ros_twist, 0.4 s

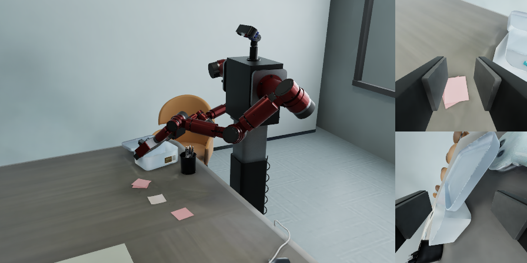R 403 -321 90, 90 30 -31, -12 -53 -84, 78. L 635 54 149, 48 -55 -68, -75 -67 1, 31. Camera 939 1740 890, -32 -88 -34, -94 34 0

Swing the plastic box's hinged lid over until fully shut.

right_twist: {linear: {x: 0.026, y: 0.007, z: -0.011}, angular: {x: 0.00, y: 0.00, z: 0.00}}
right_gripper: {position: 0.078}
left_twist: {linear: {x: 0.000, y: 0.000, z: 0.000}, angular: {x: 0.00, y: 0.00, z: 0.00}}
left_gripper: {position: 0.030}
